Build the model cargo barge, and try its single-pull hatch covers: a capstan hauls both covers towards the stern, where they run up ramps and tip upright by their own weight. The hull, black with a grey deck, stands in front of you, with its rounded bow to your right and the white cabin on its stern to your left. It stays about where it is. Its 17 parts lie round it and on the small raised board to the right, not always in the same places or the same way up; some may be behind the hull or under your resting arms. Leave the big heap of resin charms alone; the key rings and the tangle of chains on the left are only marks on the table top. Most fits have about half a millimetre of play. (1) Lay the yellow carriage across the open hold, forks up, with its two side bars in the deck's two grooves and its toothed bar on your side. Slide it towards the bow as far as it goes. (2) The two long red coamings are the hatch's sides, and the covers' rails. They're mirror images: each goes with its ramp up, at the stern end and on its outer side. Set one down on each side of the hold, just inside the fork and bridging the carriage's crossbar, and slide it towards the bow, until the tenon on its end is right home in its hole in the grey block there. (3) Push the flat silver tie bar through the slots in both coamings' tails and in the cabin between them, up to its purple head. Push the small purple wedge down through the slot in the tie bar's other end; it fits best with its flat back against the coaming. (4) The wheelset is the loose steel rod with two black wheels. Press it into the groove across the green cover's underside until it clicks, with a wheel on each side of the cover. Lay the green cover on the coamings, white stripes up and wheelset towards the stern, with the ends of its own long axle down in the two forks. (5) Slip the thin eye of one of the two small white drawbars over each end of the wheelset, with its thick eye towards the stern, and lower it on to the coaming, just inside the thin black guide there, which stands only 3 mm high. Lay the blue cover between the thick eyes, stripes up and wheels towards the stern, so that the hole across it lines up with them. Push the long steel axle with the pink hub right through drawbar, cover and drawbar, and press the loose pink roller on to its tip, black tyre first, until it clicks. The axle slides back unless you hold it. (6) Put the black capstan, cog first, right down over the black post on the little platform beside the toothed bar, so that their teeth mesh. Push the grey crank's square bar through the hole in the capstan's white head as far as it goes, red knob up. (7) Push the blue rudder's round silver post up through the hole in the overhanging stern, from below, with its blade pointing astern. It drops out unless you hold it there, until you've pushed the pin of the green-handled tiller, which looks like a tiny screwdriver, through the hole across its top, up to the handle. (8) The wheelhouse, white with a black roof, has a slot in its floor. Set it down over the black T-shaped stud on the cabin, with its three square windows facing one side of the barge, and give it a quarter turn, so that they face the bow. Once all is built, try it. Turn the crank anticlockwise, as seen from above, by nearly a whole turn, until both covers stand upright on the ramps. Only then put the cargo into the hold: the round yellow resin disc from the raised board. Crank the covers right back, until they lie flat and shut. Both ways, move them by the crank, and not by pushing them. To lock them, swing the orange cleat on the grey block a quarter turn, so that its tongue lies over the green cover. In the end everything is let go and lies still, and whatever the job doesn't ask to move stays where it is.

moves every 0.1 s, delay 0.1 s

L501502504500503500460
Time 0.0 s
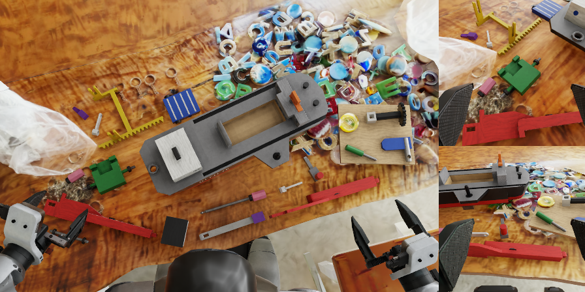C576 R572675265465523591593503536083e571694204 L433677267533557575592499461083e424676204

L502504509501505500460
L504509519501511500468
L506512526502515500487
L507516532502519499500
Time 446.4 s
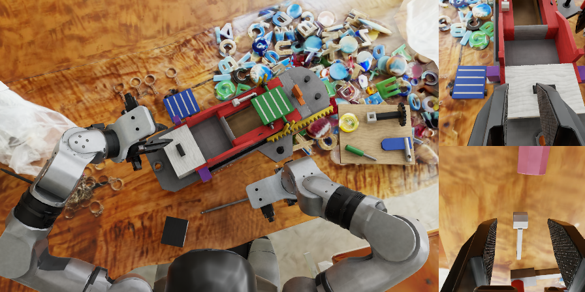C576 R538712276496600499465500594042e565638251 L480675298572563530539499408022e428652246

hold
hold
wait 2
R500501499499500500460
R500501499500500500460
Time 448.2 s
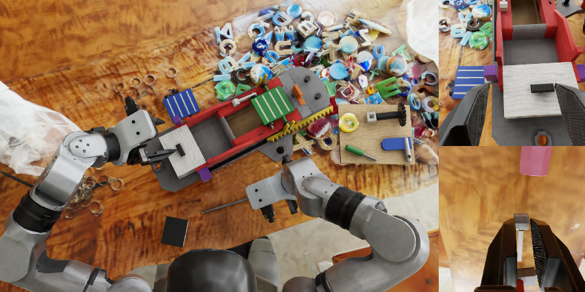C576 R538711276497600498464500593011e565637250 L481676297572561532538502408060e427653244

R497483503500501501490 L511497491509503495500
R496483504 L511497491509503495500
R494483505501502502490 L510497492508503496500
R493483507502502503490 L510496493507503496500
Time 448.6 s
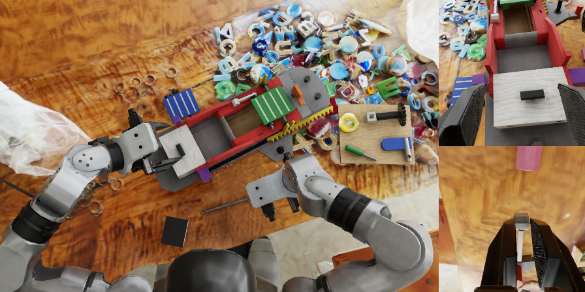C576 R538706276497600498464501593011e565636248 L484675294576554535535510407060e425653240

R492483508502502504490 L508497494506503496500
R492482508502502504490 L507498495506502497500
R491482508502502503490 L508499495505502497500
R491482508502502503490 L507500495505502497500
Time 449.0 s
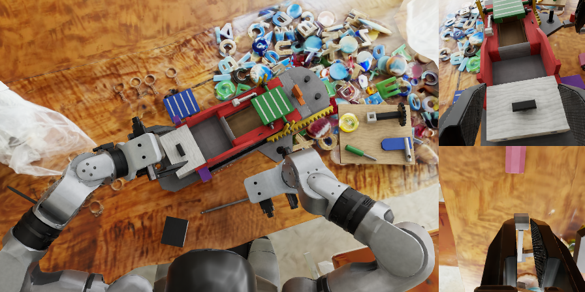C576 R535700278493600500466498594011e565634247 L486674292579549537533516407060e424653238

R493484507501502503490e501501500 L506501495504502497500
R493484508501502504490e501502501 L505500495504501497500
R491483510502501504490 L505501496504501498500
R492482512503501504490 L504501496504501498500
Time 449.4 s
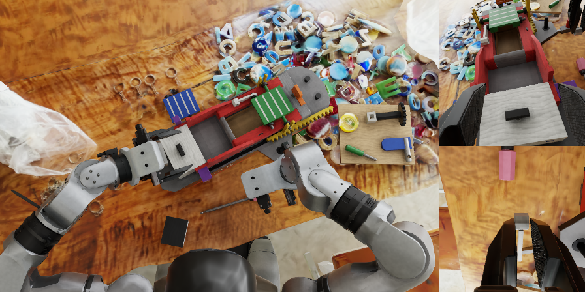C576 R533696280490599499468498595011e565634247 L488674290582544538532519407060e424653236

R491483511503501504490 L505501496505502498500
R490482510502501504490 L504501496505501498500
R490482509502501504490 L505501496504501498500
R490482510502502505490 L505501496504501498500
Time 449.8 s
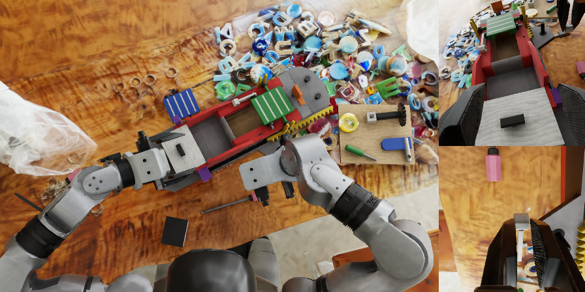C576 R531691283487599501469495595011e564633247 L490673289583540539531524408060e424654235

R490482510502502505490 L505501496504501497500
R492486507502501503490 L502502497503501498500
R492486508502499503490 L503501496503501498500
R492485509501498503490 L504501496504501498500
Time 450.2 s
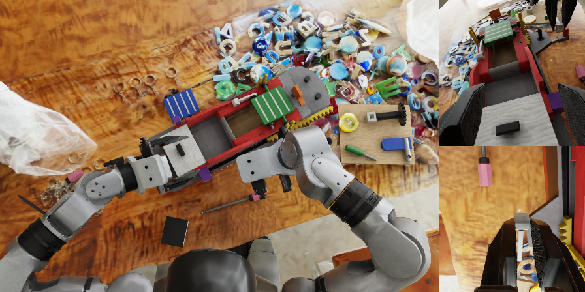C576 R529687285484599502471494595011e562633248 L491673288585535539530528409060e424654234

R491483512501498504490 L505502495504501498500
R491483512500498504490 L505502495504501498500
R491483511500498505490 L505501495505502498500
R491483511500498505490 L505501495505502497500
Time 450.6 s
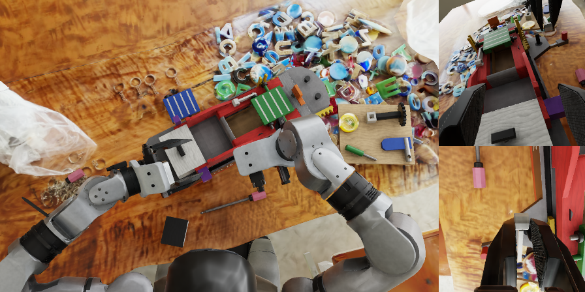C576 R527683288482598500468494594011e560632250 L493673286587531539529533410060e424654234

R492484510500498505490 L505502495504501497500
R494488508501499503490 L503502496502501498500
R494491508499496503490 L505502495504501498500
R495492509498494502490 L506501494506502497500
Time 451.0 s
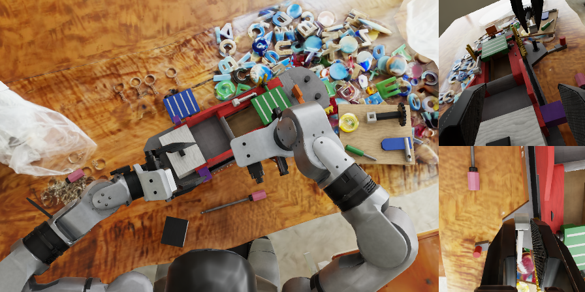C576 R525680290479598498466495594011e558632252 L495673285588526540529537412060e423654233

R495491512498493502490 L507502492507502496500
R496491511498493502490 L508501491506503496500
R498492510499495502490 L507501493504502497500
R498496507500496502490 L505501495502502498500
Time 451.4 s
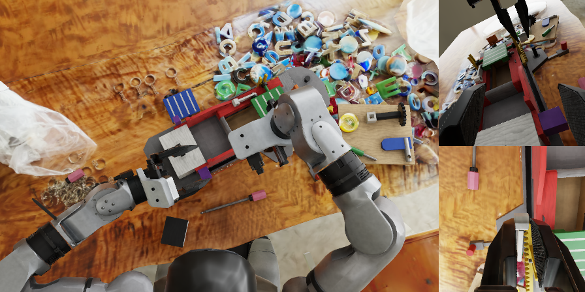C576 R524679293479597491458499591011e555634255 L497673283590519540529544415060e423655234

R498498506501497502490e494498501 L503502496501501499500
R498501504e494497501 L503503496501501499500
R499502504500499501490 L503503497
R500502504 L502503497500501499500
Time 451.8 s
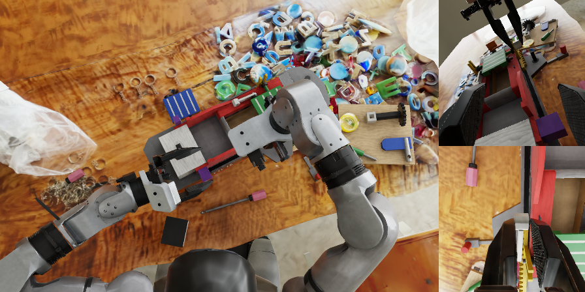C576 R524680294480597489454500589011e553634257 L498672282590517539528546416060e423655234

R499501504500499501490 L502503497
R499501504 L502503497500501499500
R499501504500499501490 L502503497
R499501504 L502503497
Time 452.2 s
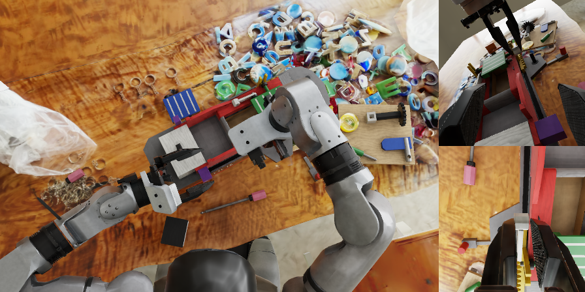C576 R524682295480597488453501588011e552635258 L498672282591516539528547416060e423655235

R499501504 L501503498
R498501504e495497500 L501503499
R498501504e495496499 L501503499
R497501503 L500503499
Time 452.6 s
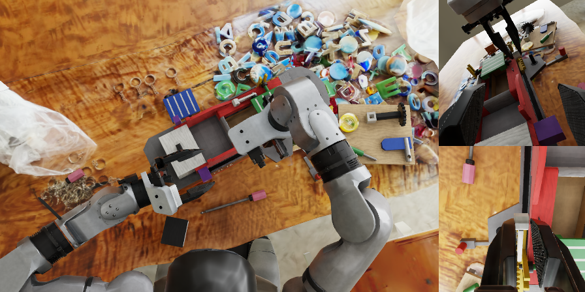C576 R524683295481597487452502588012e552635258 L499672281591515539528547416060e423655235

R499500504 L500503499
R498499503 L500503499
R498499503 L500503499
R498499503 L500503499
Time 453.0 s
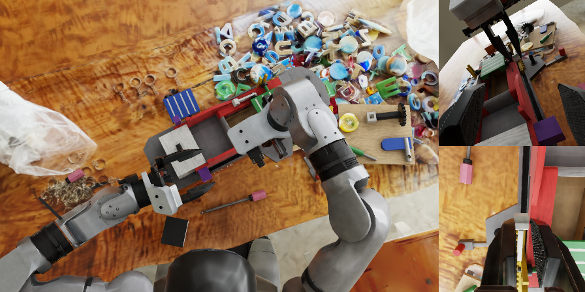C576 R524684296481597488452501588012e551635258 L499672282591515539528547416060e423655235

R498498502 L500503499
R499497502 L500502499
R499497502
R499497502
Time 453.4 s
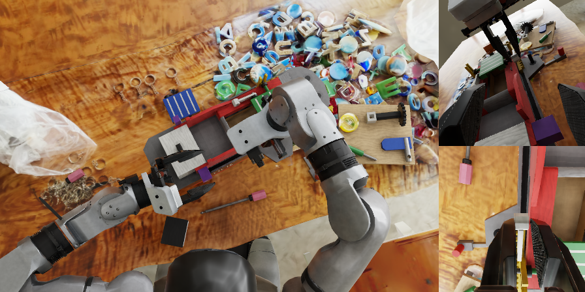C576 R524685296480597488452502588012e551635259 L499673281591516538527546416060e423655235

R499497502
R499497502
R499497502
R499497502
R499497502
R499497502
R499497502
R499497502
R499498501
R499498501
R499498501
R499498501
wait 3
R499500501
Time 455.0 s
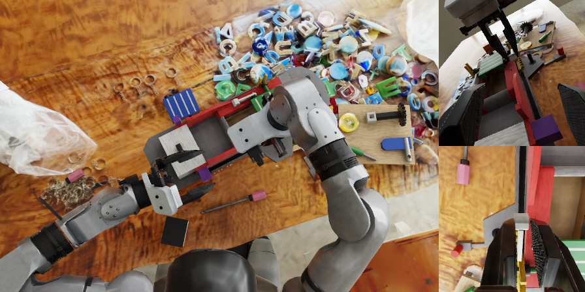C576 R524684296480597488453501588012e551635259 L499673281591516538527546416060e423655235

R498502502500500501490
R498503502
R498504503
R498503502
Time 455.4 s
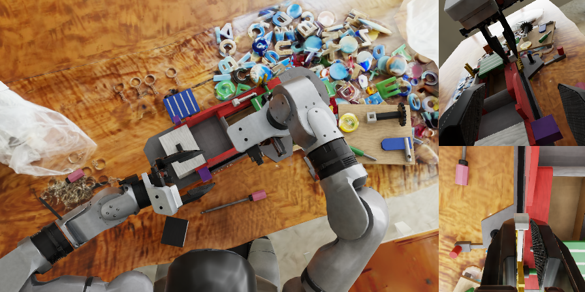C576 R523685297479597488453501588012e551636259 L499673281591516538527546416060e423655235

R498503502500500502490
R498503502
R498503502
R498503503
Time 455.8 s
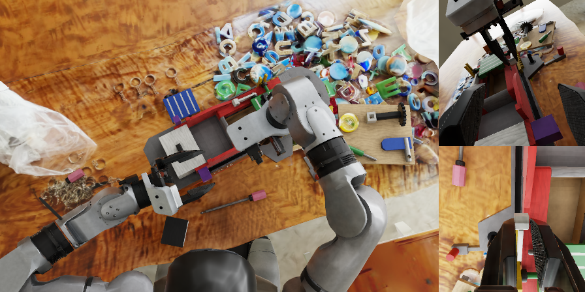C576 R523686297478597488453500588012e550636260 L499673281591516538527546416060e423655235

R498502502
R498501501e495498501
Re495497500
hold
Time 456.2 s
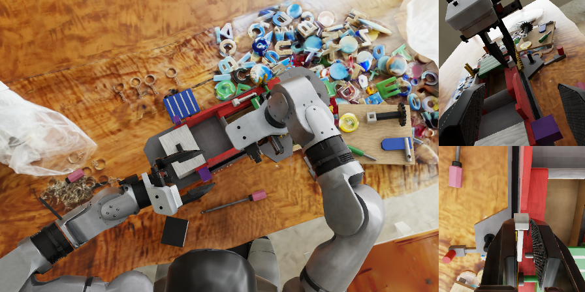C576 R522687298478597488452500588012e550637260 L499673281591516538527546416060e423655235

hold
hold
hold
hold
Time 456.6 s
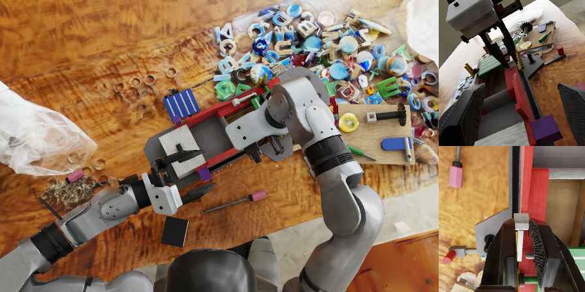C576 R522687298478597488453500588012e549636260 L499673281591516538527546416060e423655235

hold
R500500501
R500500502
R499500503
R499501503
R498502503
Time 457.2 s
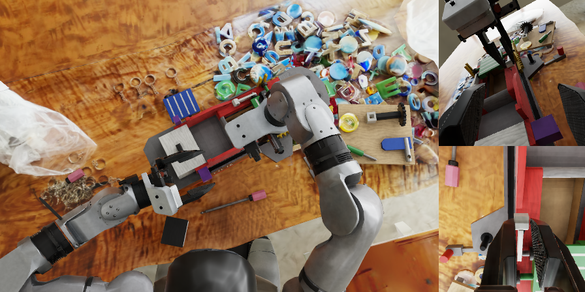C576 R522686299478597489453499588012e548636261 L499673281591516538527546416060e423655235

R498501503
R497501504
R498500504
R498500504
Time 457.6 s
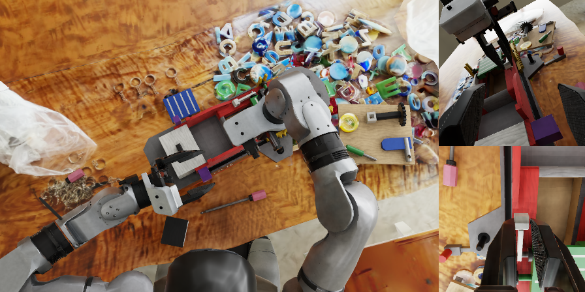C576 R521687300478597489453499588012e547637262 L499673281591516538527546416060e423655235

R499500502
hold
hold
hold
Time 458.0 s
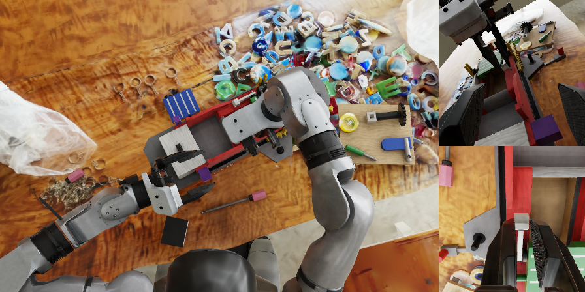C576 R521687301478597489453499588012e546638262 L499673281591516538527546416060e423655235

R500501500500500499490
R500502499500500498490
R500502499501500496490
R501503499501500495490
R501503500502500495490
R502503500502500495490
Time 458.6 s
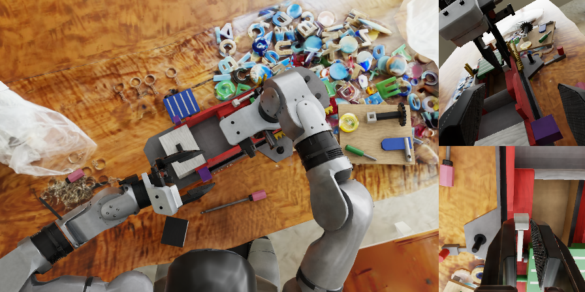C576 R520687301481598489453500588012e545637262 L499673281591516538527546416060e423655235

R502503500502500494490
R502503499502500494490
R502503500502500494490
R503503500503500494490
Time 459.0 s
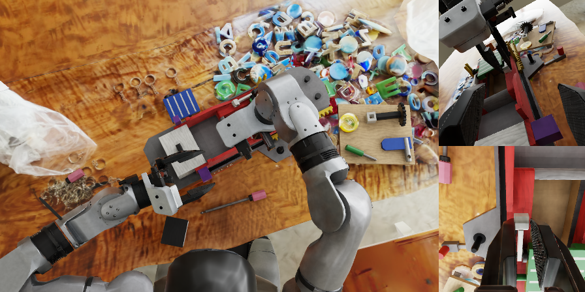C576 R520688300486599492452501588012e544636261 L499673281591516538527546416060e423655235

R503503500503500494490
R503503500502501494490
R503503500502501494490
R503503500503501494490
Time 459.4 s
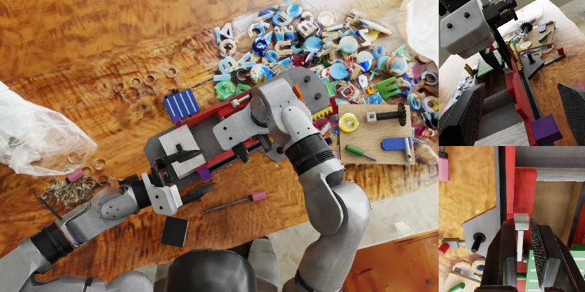C576 R520688301491599495452500588012e543635261 L499673281591516538527546416060e423655235

R503503500503500494490
R503503500502500493490
R503503500501499495490
R504502499501498497490
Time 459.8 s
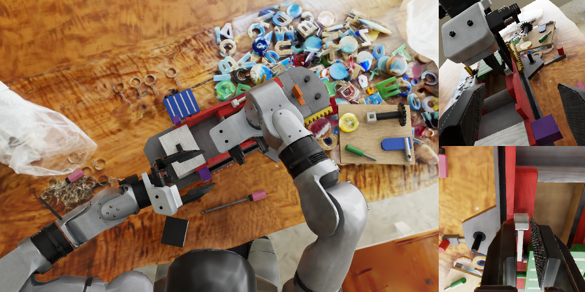C576 R520689300497600497452501588012e542634260 L499673281591516538527546416060e423655235

R504501499
R504501500
R503501500
R503501500
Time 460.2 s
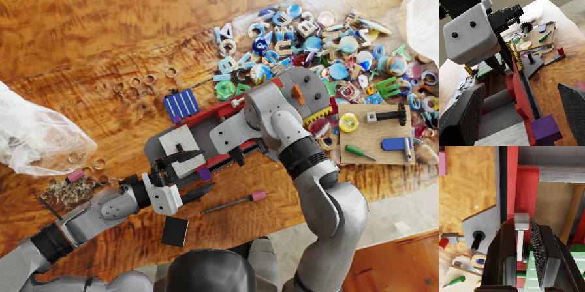C576 R520689300497600498451500587012e542633260 L499673281591516538527546416060e423655235

R503501500
R503501500
R503501500
R503501500
R503501500
R503501500
R503501500
R503501500
R503501500
R503501500
R502501500
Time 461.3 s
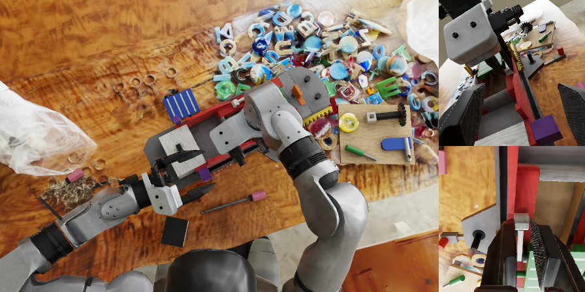C576 R521689301497600498451500587012e542633260 L499673281591516538527546416060e423655235

hold
hold
hold
hold
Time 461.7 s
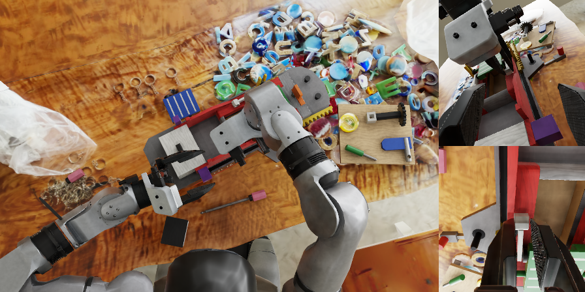C576 R521689301498600498451500587012e542633260 L499673281591516538527546416060e423655235

hold
hold
hold
hold
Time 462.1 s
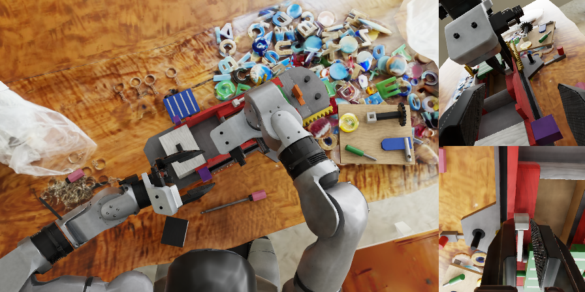C576 R521689301498600499451500587012e542633260 L499673281591516538527546416060e423655234

hold
R500500500500500500514 L494499502
R500500500500500500512 L489499504
R500500500500500500510 L489498504
L489497507500499499510
R500499500 L489496510499499500510
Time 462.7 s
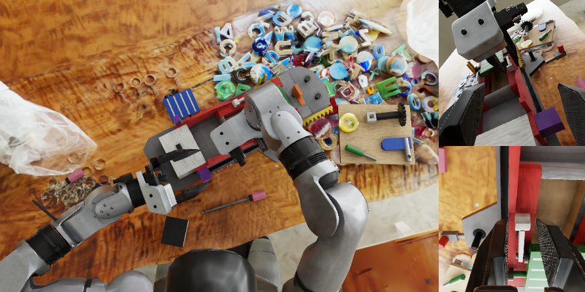C576 R521689300498600498450501587023e542633260 L496673282591516538527547416065e423655233

R500498500 L487495513498499500506
R500497500 L487495514498499501500
R500497501 L487493514
R500496501 L489493512500499501500
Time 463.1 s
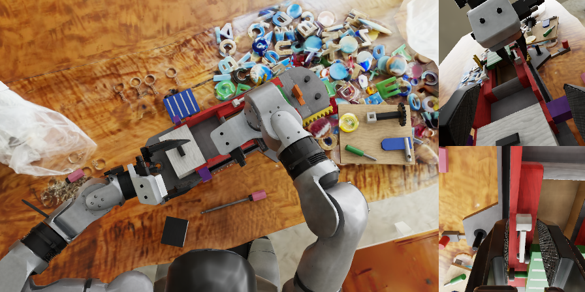C576 R521689300498600498450501587023e542633260 L491672286591519538527545415070e423655233

R499495502 L491493514499499501500
R499494501 L493492515498499502500
R499493502 L493493517497498502500
R498492501 L493493517497497502500
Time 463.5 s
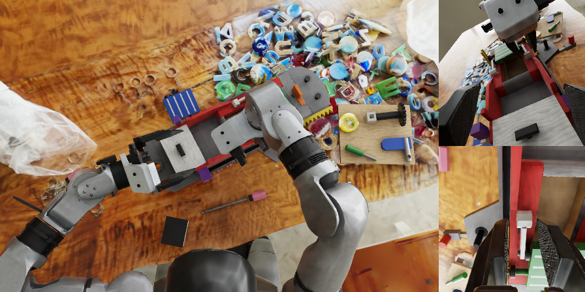C576 R522689300499600497451502587023e542633260 L489671290590522539527543414070e423655234

R498492501 L494493517497498502500
R498492501 L493492518497498503500
R498492501 L493492518498498503500
R498493501 L493492516498498502500
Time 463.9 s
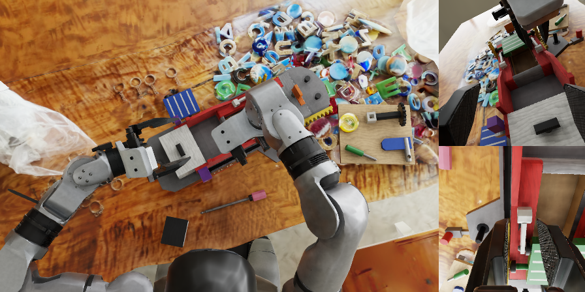C576 R522687300499600497451502587023e542633260 L487670296588527539526541413070e424655238

R498492500 L494493515498498502500
R498491499 L494493516497497502500
R499490499 L494493518497497503500
R499490498 L494493518497497503500
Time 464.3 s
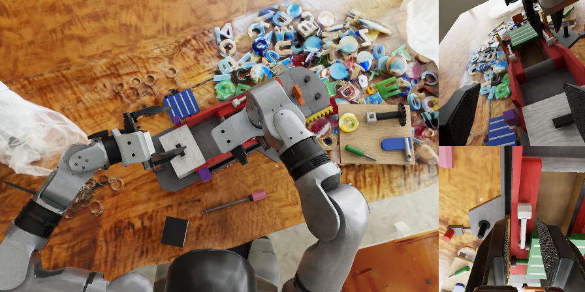C576 R522685300499600498451501587023e542632259 L485670301586532540527538411070e425656241

R499490497 L493494518497497503500
R499491497 L493494518497497504500
R499492497 L493493518497498504500
R498494498 L495493513499498502500
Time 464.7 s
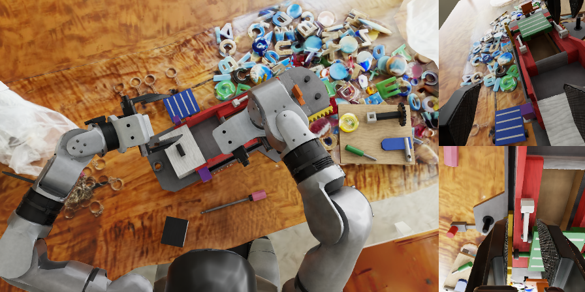C576 R523683299499600498451501587023e543631258 L483669306583539540527534410070e427656245

R498496496 L494495513498498502500
R498498494499499501500 L495495514497498503500
R498499493 L495496517496497504500
R499500493498500500500 L493498518496497505500e509503516
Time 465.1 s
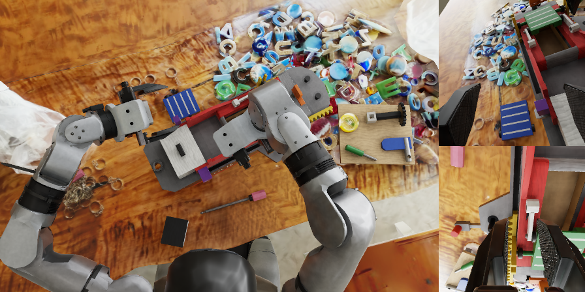C576 R523682297500600497450502587023e543630257 L482669311581544539528531409070e429656250

R499500493 L492499517495497505500e510503516
R499500493499500500500 L494497516496497504500
R499504492499501499500 L493496515497496504500
R499509490498502498500 L495498514496497504500
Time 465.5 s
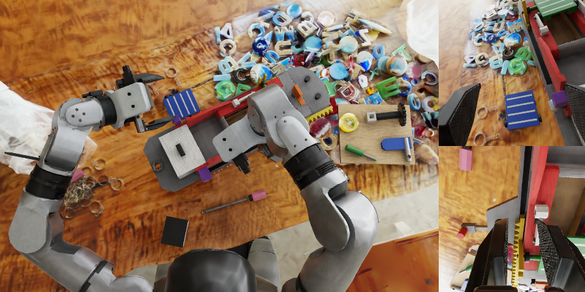C576 R523683295501600495450505586023e544629256 L480671316577552538529526408070e432656255

R499512489498503498500 L494501515495497504500
R499512489498503498500 L494503515494497505500
R498512489498503498500 L493503515495497505500
R499509491 L495501511496498504500
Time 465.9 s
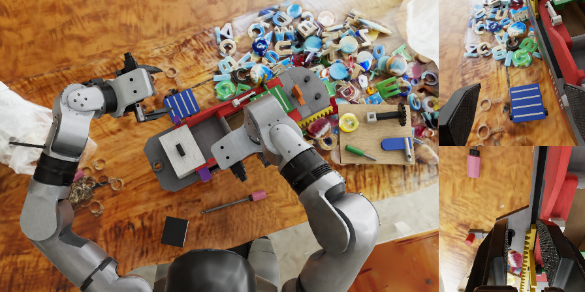C576 R523687291503600492453508588023e544628255 L478674321572559536529520407070e436656259

R499508490500503499525 L495501508497498503500
R500507488501503500525 L497502506497499503500
R501509486502504500513e510497494 L499503506497499503500
R502510485502505500500e511498495 L499502507497499503500
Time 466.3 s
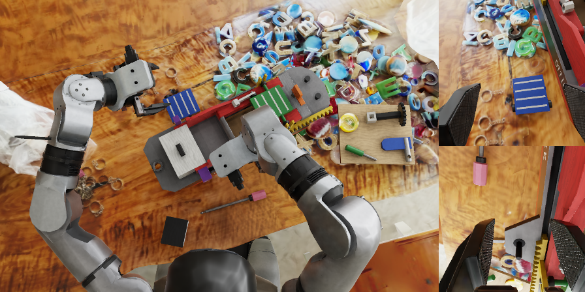C576 R523690287504600493456508590047e544627254 L477677323569564533530516406070e440656262

R501509485502504500500 L498502507497498503500
R501509485502503499500 L497502507497498503500
R500508485502503500500 L498502506497499503500
R499508486502504500500 L499501506498499503500
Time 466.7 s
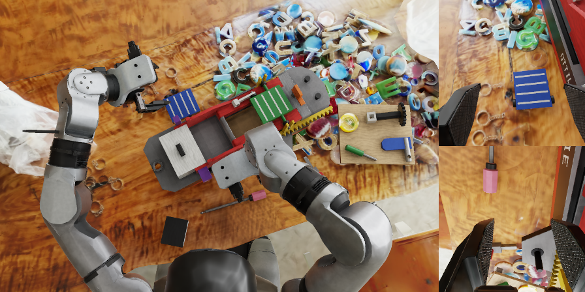C576 R524693282504600495461506592047e547626252 L476680325566569531532512406070e443656265

R500509487502504500500 L499504505497499504500
R501509487502503500500 L499507503497499504500
R501509487502503500500 L499509503496499505500
R501509486502503500500 L498510503496499505500
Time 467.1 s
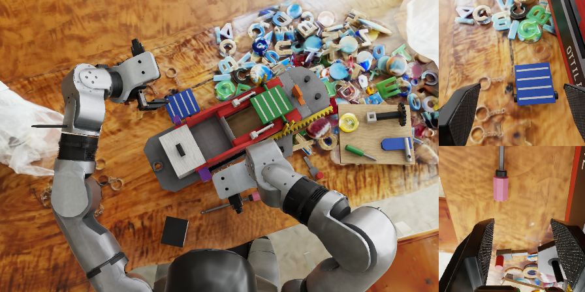C576 R525696278504600498465504594047e548625250 L475684326562573529533509406070e447656267

R501510486502503500500e506502499 L498512503495498505500
R501509487502503500500e507502500 L497510503496498504500
R500506491 L498505502498499503500
R500504495 L500505501498499502500
